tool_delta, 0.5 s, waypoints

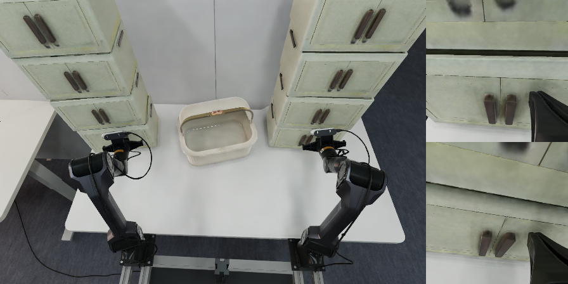R 447 885 585, 13 50 86, 98 -21 -3, 0. L -412 885 600, -19 38 91, 98 1 20, 0. Camera 1024, -2 84 54, 100 2 0

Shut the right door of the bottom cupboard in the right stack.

R512470469506500498500 L499497499499500500500
